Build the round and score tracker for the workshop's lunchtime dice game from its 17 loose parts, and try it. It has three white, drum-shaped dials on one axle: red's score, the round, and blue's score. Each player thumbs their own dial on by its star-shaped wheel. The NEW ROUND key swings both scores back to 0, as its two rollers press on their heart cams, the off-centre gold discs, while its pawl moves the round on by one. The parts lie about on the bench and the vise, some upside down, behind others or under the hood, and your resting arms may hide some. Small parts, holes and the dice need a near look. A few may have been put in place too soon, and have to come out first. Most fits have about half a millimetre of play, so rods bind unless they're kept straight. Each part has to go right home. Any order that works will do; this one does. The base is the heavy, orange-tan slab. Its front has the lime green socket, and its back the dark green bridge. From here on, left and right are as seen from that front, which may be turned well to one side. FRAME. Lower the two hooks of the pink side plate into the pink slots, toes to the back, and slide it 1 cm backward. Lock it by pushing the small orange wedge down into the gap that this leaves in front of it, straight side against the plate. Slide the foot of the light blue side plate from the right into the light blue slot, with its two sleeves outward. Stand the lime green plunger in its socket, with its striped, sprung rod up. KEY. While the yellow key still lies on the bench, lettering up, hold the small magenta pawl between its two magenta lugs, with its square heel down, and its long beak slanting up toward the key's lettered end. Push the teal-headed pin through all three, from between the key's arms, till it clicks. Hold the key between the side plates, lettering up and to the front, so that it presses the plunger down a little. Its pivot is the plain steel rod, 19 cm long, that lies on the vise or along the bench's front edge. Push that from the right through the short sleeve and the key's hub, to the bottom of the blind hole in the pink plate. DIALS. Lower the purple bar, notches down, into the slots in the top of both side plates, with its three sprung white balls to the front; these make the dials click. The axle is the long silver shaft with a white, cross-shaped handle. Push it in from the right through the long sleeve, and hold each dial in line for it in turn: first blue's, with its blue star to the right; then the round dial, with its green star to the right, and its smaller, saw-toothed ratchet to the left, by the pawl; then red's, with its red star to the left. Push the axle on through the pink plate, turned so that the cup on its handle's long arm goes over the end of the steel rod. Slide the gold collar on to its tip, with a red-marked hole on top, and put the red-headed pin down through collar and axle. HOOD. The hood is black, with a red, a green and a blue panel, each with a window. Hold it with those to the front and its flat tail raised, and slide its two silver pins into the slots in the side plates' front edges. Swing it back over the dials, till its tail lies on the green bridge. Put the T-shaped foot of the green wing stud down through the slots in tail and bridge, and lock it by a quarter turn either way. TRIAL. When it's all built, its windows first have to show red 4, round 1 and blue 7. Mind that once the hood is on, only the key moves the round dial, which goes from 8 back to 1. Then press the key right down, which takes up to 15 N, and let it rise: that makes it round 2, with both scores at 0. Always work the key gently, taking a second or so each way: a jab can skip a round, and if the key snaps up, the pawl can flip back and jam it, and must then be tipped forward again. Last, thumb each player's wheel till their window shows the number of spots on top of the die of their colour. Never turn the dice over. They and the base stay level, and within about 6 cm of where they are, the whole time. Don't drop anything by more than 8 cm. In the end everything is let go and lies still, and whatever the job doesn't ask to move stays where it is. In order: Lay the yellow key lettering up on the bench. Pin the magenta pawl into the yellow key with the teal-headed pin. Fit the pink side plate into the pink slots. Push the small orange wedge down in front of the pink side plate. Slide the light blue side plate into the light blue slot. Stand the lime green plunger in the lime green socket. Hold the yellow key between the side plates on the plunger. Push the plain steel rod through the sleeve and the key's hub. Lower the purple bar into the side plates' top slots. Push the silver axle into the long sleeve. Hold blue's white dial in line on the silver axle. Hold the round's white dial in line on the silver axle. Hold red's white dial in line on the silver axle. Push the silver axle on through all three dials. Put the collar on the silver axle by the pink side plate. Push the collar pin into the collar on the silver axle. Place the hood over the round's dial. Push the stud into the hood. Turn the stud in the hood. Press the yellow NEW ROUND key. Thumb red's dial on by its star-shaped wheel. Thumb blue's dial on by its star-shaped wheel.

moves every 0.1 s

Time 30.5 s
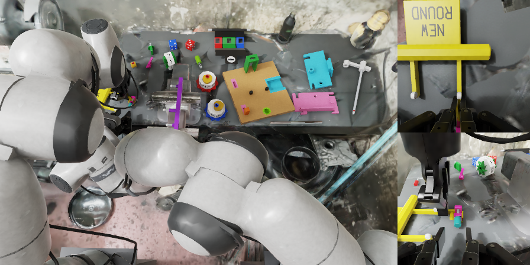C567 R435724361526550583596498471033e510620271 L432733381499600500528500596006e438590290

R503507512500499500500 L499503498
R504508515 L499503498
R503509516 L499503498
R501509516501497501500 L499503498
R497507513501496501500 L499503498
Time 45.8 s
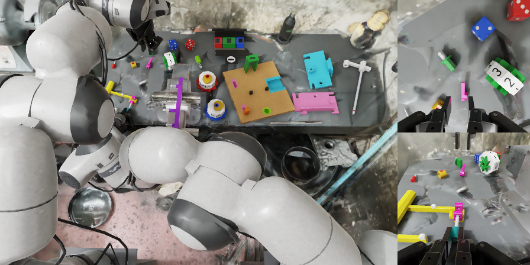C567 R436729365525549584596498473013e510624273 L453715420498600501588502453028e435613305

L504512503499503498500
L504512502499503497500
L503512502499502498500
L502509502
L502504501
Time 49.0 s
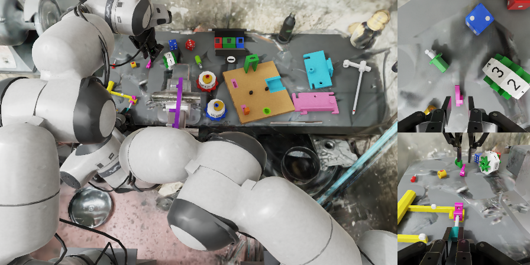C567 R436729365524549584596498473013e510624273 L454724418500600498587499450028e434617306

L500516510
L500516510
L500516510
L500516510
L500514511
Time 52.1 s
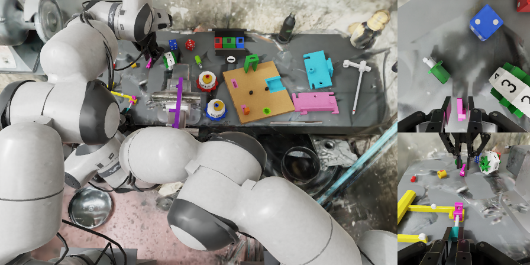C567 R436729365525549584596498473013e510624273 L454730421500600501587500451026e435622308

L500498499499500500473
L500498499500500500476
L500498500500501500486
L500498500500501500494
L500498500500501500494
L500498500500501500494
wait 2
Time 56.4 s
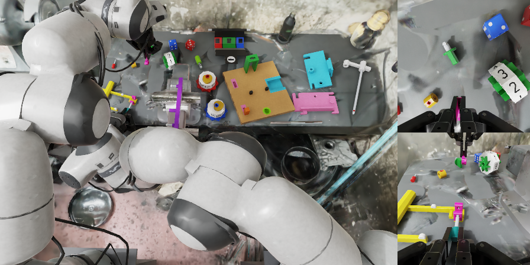C567 R436729365524549584596498473013e510624273 L453719416499600506597503474007e435607302

L487495468504473504494
L487495469505472504494
L487495469505472504494
L488495470505472503494
L488495471506472503494
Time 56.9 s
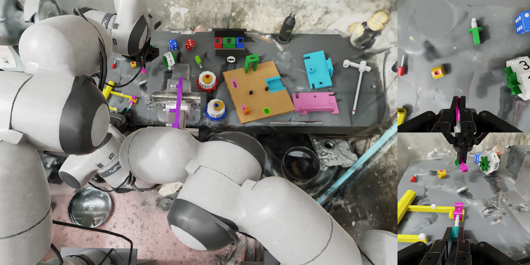C567 R436729365525549584596498473013e510624273 L448720407493599510599506509007e438597296

L488495473506473503494
L488495474506473503494
L489494474506473503494
L490494476506473504494
L490493477506473504494
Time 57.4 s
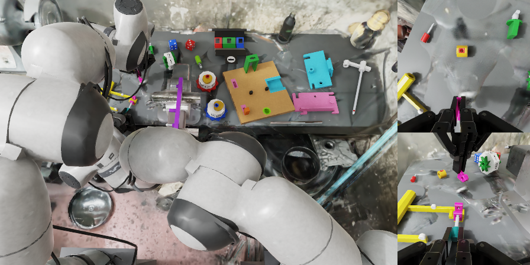C567 R436729365524549584596498473013e510624273 L444721397487598512590507542007e442591290

L490493479506475504494
L490493481506477504494
L490492483506479504494
L491492485506480504494
L491491488506482504494
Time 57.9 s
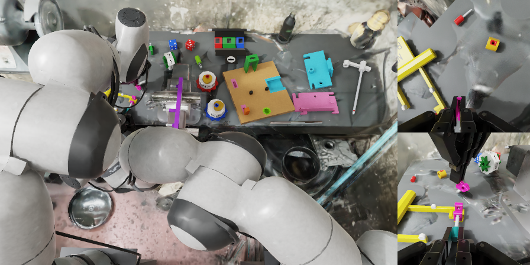C567 R436729365524549584596498473013e510624273 L441722389481598511574506567007e446588285

L492491490506483504494
L492491492505485504494
L493491493505487504494
L493490495505488504494
L494490496505489504494
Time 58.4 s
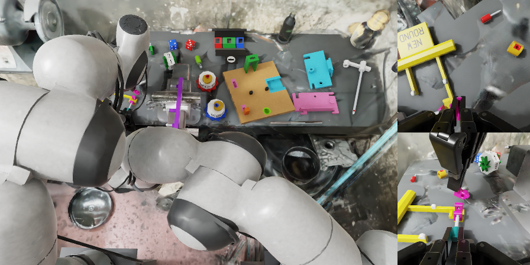C567 R436729365524549584596498473013e510624273 L439722384477597510559505581007e448587283

L494490496505489504494
L494490497504490504494
L495490497504490504494
L495489498504491504494
L495489498504491504494
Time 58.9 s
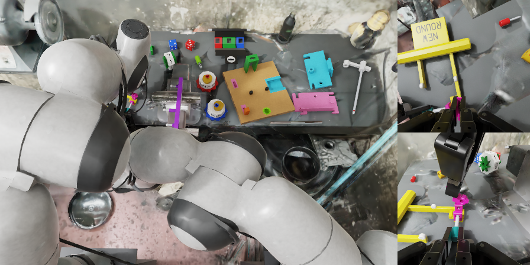C567 R436729365524549584596498473013e510624273 L438722380474596509547504588007e450586281

L495489498504491504494
L494490498504491504494
L494490497504491504494
L494490497504492504494
L494490497504492504494
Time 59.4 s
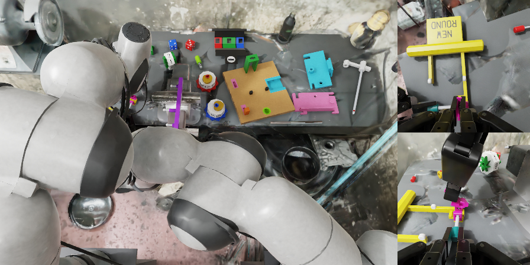C567 R436729365524549584596498473013e510624273 L437722377472596509536502593007e452585279

L494491498504492504494
L494491498504492504494
L496490502503495503494
L498489505503498503494
L498488507503499503494
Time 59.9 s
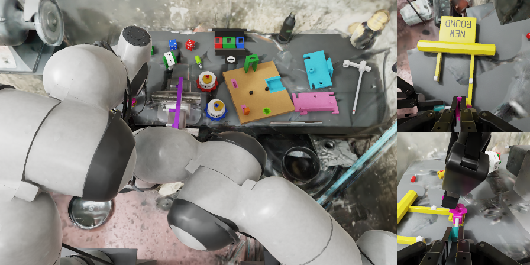C567 R436729365524549584596498473013e510624273 L435723375470595507528501596007e453585278

L499488508502500503494
L499488508502500503494
L499488508502501503494
L500489507502501502494
L500491506
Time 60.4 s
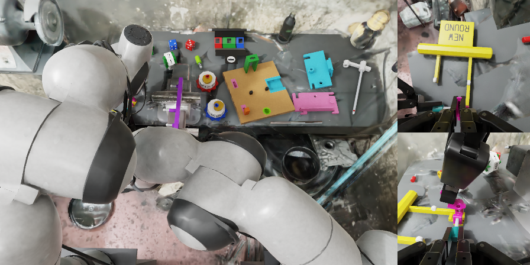C567 R436729365524549584596498473013e510624273 L435721376469595509528500596007e453584278

L500495504
L499498502
hold
hold
hold
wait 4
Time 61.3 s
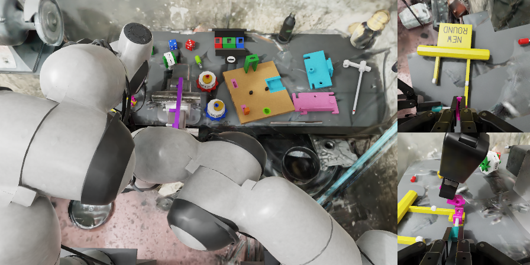C567 R436729365524549584596498473013e510624273 L435720376469594510528499596007e453584277

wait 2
R500500498
R499500497
R499500495
R498500494
R498500494
R498500495
R499500495
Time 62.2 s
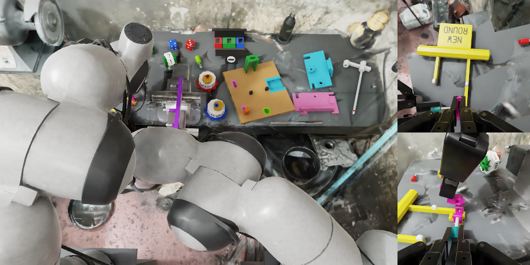C567 R436729364524549584596498473013e510624272 L435720376468594510528500596007e453584277

R499500496
R499500496
R499500497
hold
hold
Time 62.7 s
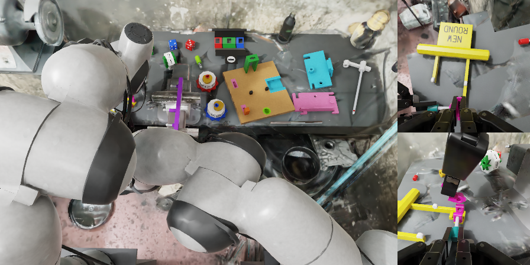C567 R435729363524549584596498474013e510623272 L435720377468594510528500596007e453584277

hold
hold
hold
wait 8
R499500500500502500490
R498500500500504500490
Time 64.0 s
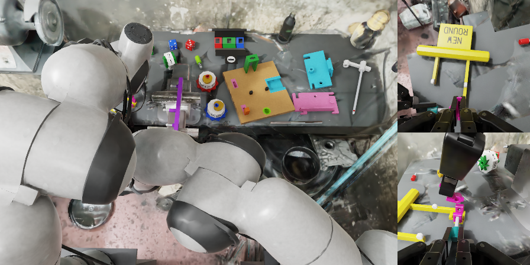C567 R436729363526549583596498472013e509624272 L435720377468594509528500596007e453584277

R497500500500506500490
R494500501500506500490
R492502502500506500490
R491504502500506500490
R492505503500504499490
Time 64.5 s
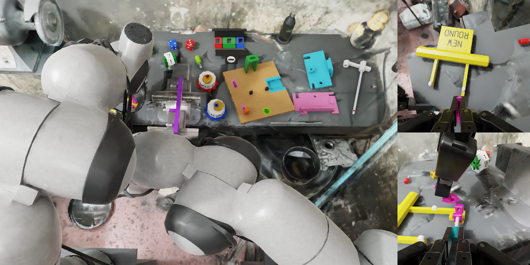C567 R436728361532549581593499464013e508626271 L435720377468594509528500596007e453584277

R492505505
R493504505
R494503506
R494502506
R495502505
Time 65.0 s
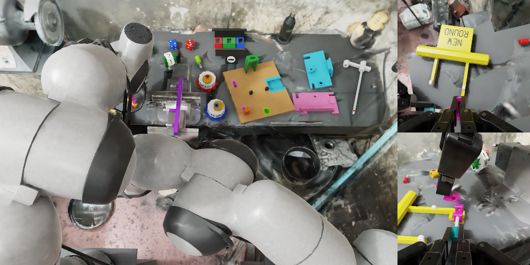C567 R436729362533549580593498463013e507629271 L435720377468594509528500596007e453584277

R496501503
R497501501
hold
hold
hold
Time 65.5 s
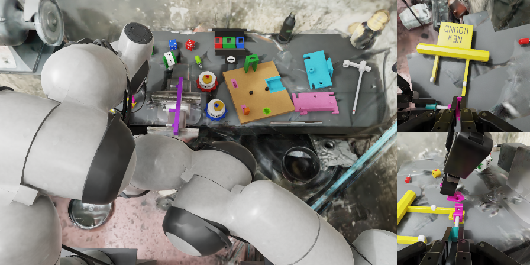C567 R434729363533549581593498463013e507631271 L435720377468594509528500596007e453584277

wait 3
L500500498500502500494
L500501496500505500494
L499501495500507500494
L498501493500509501494
L497501491500511501494
L497500490500511501494
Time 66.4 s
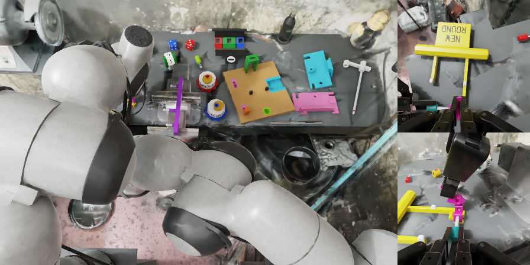C567 R434729363533549580593498463013e507631271 L435721376468594511534501594007e453584277

L498500491500509500494
L499500492500507500494
L499500494501505500494
L499499495501504500494
L499498495501504500494
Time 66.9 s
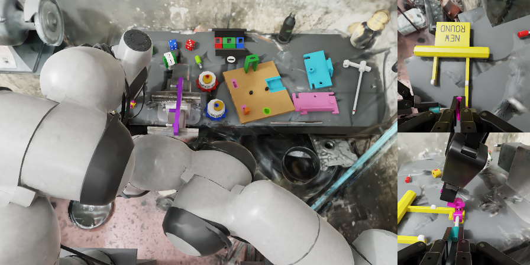C567 R434729363533549580593498463013e507631271 L434722375469594512537501593007e452584277

L499498496500503500494
L500497496500503500494
L500497496500503500494
L500498496
L500498496
L500499497
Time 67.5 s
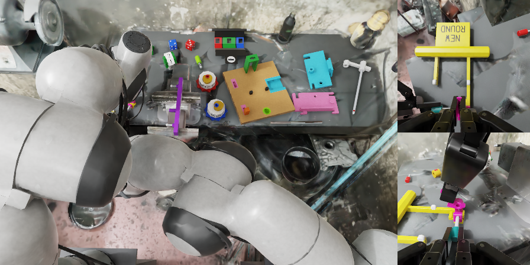C567 R434729363533549580593498463013e507631271 L434721374469594513540501592007e452583276

hold
hold
hold
hold
hold
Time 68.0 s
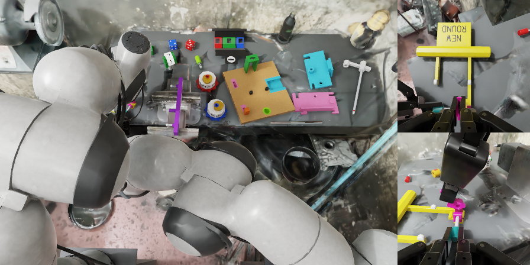C567 R435729363533549580593497463013e507630271 L434721374469594513540501592007e451582276

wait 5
L499501502
L499501502
L499501502
L499501502
L499501502
L499501502
L498501502
L498502503
L498502503
L498502503
L498501503
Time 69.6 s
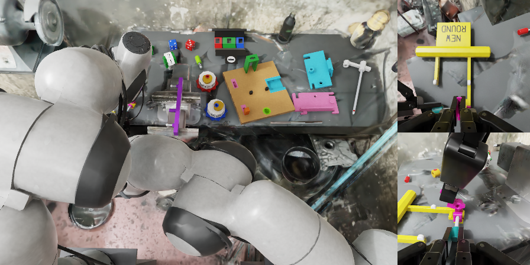C567 R435729362533549580593498463013e507630271 L434721374469594513540501592007e452583276

L498501502
L499500502
hold
hold
L500501500
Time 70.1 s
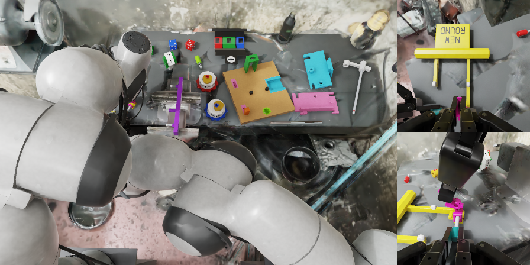C567 R435729363533549580593498463013e507630271 L434722374469594513540501592007e452583276

L501502499
L501502499
L501502499
L502501500
L502501500
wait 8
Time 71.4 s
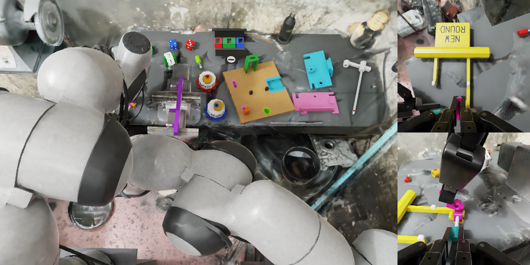C567 R435729363533549580593498463013e507630271 L434722374469594513540501592007e452583277

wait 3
L500500499
L501501498
L501502498
L501502498
L500504498
L500504498
L500506498
L500507499
L500508499
L500507499
L500506499
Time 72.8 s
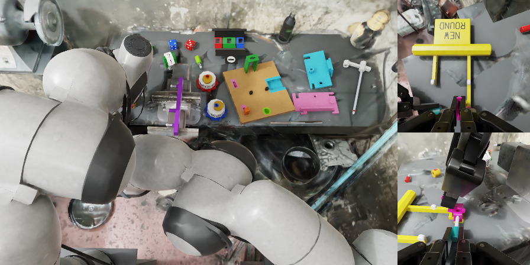C567 R435729363533549580593498463013e507630271 L434725374469594513540501592007e453584278

L500505499
L500505499
L500505500
L500503500
hold
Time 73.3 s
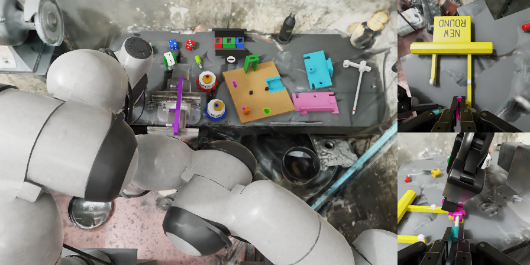C567 R435729363533549580593498463013e507630271 L434726374469594513540501592007e453585278

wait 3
R501499502
R502499504
R502499505
R503499507
R504499508
R504499509
R504499510
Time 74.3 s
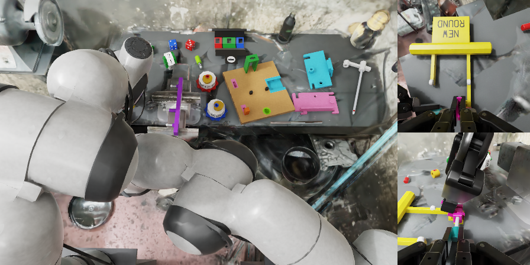C567 R435729364533550580593498463013e507630271 L435726374469594513540501592007e453585278

R504499511
R505499511 L499501498
R505499512 L499501498
R505499512 L499501498
R505499513 L499501498
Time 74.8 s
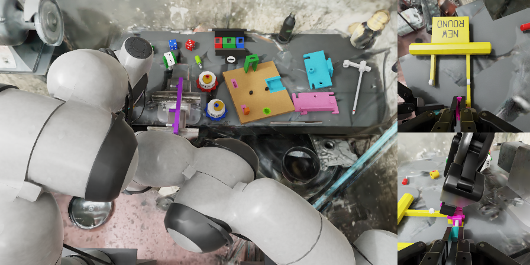C567 R436729365533550580593499462013e508630272 L435726374469594513540500592007e453585278

R505499513 L499501498
R505499513 L499501498
R506499514 L499501498
R506500514 L499501498
R505500513 L499501498
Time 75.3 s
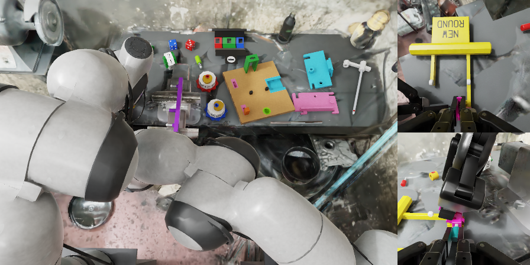C567 R437729367533550580593499462013e508630273 L435726374469594513540500592007e453585278

R505500511 L499501498
R504500510 L499501498
R504500510 L499501498
R504500510 L499501498
R504500510 L499501498
R504500509 L499501498
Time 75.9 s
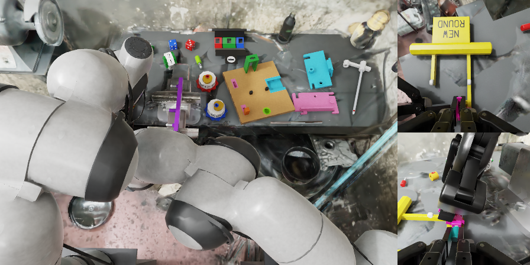C567 R437729368533550580593498463013e508630273 L435726374469594513540500592007e453585278

R503500508 L499501498
R502500506 L499501498
R501500505 L499501497
R501500505 L499501497
R501500502 L499501499
R500500500500500500490 L500500501
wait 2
R500500500500500500516 L500500501500500500520
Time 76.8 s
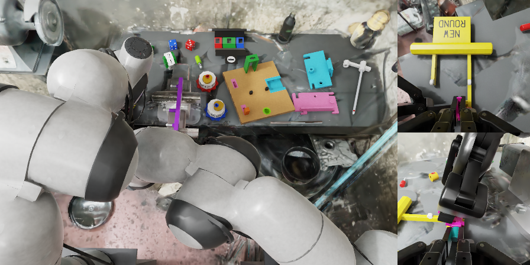C567 R437729368533550580593498463013e509630273 L435726374469594513540500592007e453585279

R500500500500500500516 L500500501500500500520
R500500500500500500516 L500500501500500500519
R498498499500500500507 L501499501500500500510
R497496498 L502499501
R497496498 L502499501
R497496498 L502499501
R497496498 L502499501
R497496498 L502499501
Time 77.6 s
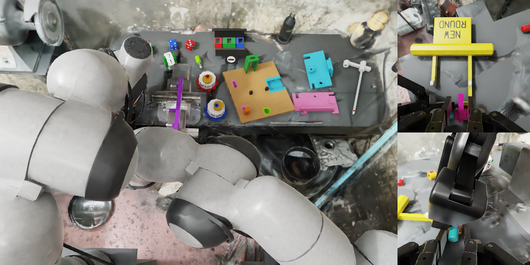C567 R438730369533550580593497463029e509630273 L434726374469594513540500592027e453585279

R497496498 L502499501
R498497498
R500497497 L500497501
R500498495 L500495501
R497492485 L505481499
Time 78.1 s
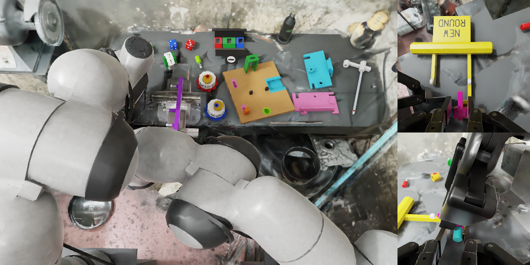C567 R436728368532550580593498464029e509630273 L435726374469594513540501592027e453585278

R494487475 L509468497
R496489476 L509469497
R498487472 L508458497
R501487470 L505452497
R505492476498502499500 L501454497
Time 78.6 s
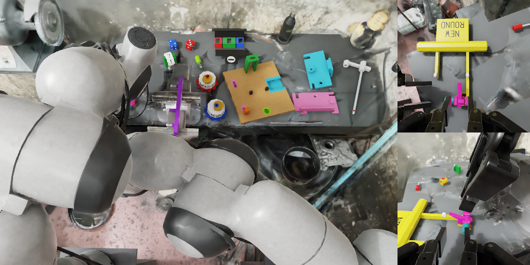C567 R431721362531549582594499466029e507626270 L439717374470595512540501592027e452582274

R508498482498503499500 L500460497
R511503488498503499500 L499468497
R513508491498503499500 L498475496
R512509491498503499500 L497479496
R512509492498503499500 L497480496
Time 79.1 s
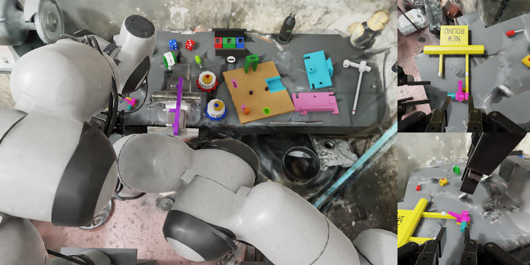C567 R432720360532549581594498465029e507624269 L440710374470595511539501592027e449578270

R509506493 L497480497
R506503496 L497480497
R503500498 L497483497
L497486497
L496488497
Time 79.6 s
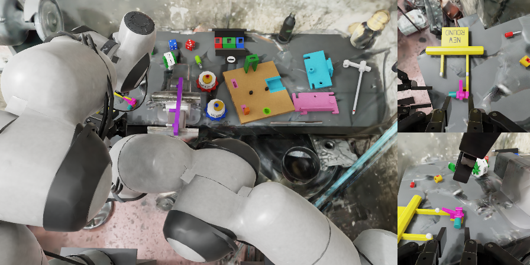C567 R433721358533550580593497463029e508623269 L440707374470595512540501592027e448576269

L496489498
L497491497
L499494497
L499497497
hold
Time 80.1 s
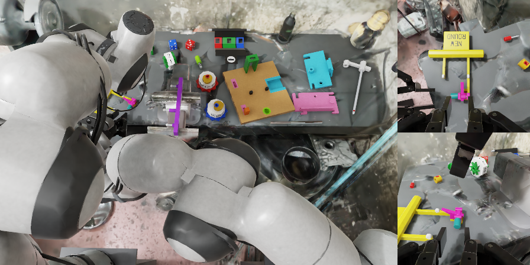C567 R434721358533550580593497463029e508623269 L439704373469594513540500592027e447575267

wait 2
L501501502
L501501502
L500501502
L500501502
L500501502
L500501502
L500501502
L500501502
L500501502
L500501502
L500501502
L500501502
L500501502
L500501502
L500501502
R496498496501493496500 L500500503
R493495493503486492500 L500500503
R490492490504480487500 L500500503
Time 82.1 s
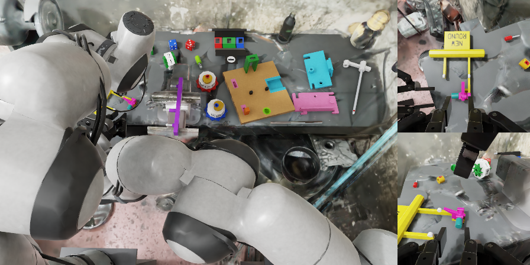C567 R432721357531547583595495468029e507623268 L439704373469594513540500592027e446575267

R490489488504477485500
R492485487503475483500
R493483487503475483500
R494482487503474483500
R495482486503474483500
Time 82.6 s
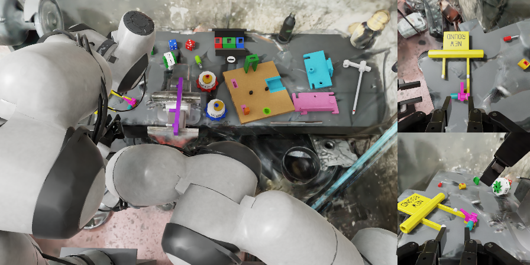C567 R427719354514537592597478494029e507617264 L439704373469594513540500592027e447575267

R495479481503475482500
R496475476504476481500
R499466470504476480500
R502458466504476480500
R516446467503480482500
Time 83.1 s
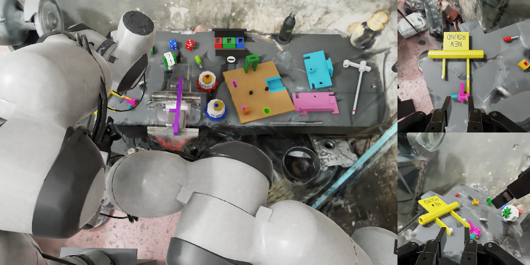C567 R424710346497530595589458516029e511606260 L439704373469594513540500592027e447575267

R529437468502483484500
R545433474499489489500
R556432478497494493500
R547451484497496495500
R553456485496499497500
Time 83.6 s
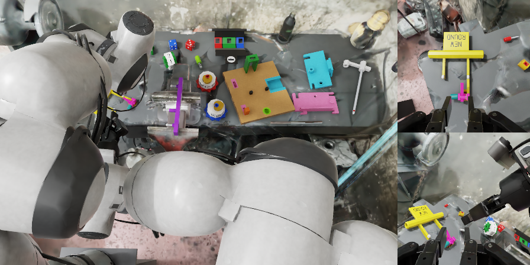C567 R436689340492528595584450522029e524585252 L439704373469594513540500592027e447575267

R559460486494502498500
R568460486493505500500
R574457486492507501500
R570461486492507501500
R564467486493506501500
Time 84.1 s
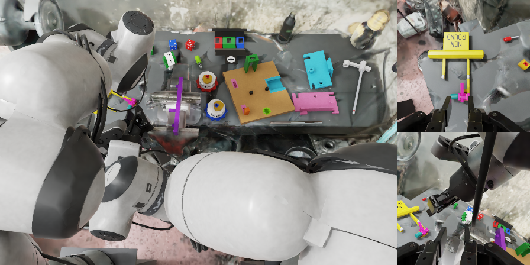C567 R458676338501534594587453516029e541572246 L439704373469594513540500592027e447575267

R558473486493505501500
R543482488494503500500
R542485488494503500500
R544486488493504500500
R548486488493505500500
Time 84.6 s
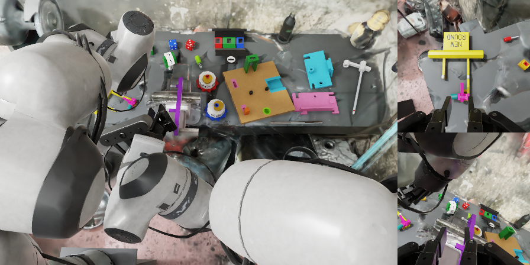C567 R474669335508539592589457510029e554566239 L439704373469594513540500592027e447575267

R539487490494503500500
R541487489493503500540
R543489487492504500540
R544490487492505501540
R539490488493503501540
